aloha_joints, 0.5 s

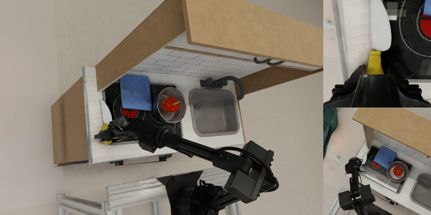R joints 44 25 28 -1 37 43, 211 208 16, 0 -1 -100, 2 -100 1, 35. Camera 146 500 700, 18 -57 -80, -11 -82 56
[0.772, 0.437, 0.494, -0.010, 0.639, 0.753, 0.63]

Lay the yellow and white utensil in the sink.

[0.772, 0.463, 0.495, -0.014, 0.602, 0.759, 0.27]
